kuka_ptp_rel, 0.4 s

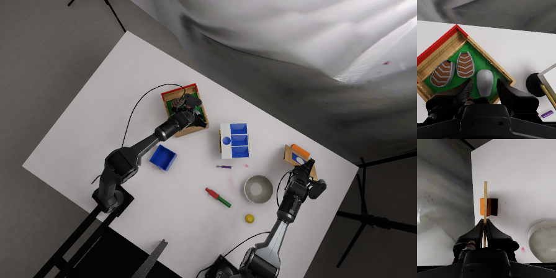R joints 0 116 -102 -11 47 100, 538 -318 186, 55 -14 -82, -83 3 -56, 5. L joints -9 125 -102 11 49 -25, 510 194 127, 44 3 -90, 7 -100 0, 50. Camera 276 -30 1187, 16 10 -98, 54 -84 0

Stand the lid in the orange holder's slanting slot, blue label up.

R: PTP_REL {A1 -0.06, A2 -0.16, A3 -0.48, A4 0.10, A5 0.03, A6 -0.07}
R: GRIP(0.0)
L: GRIP(51.3)
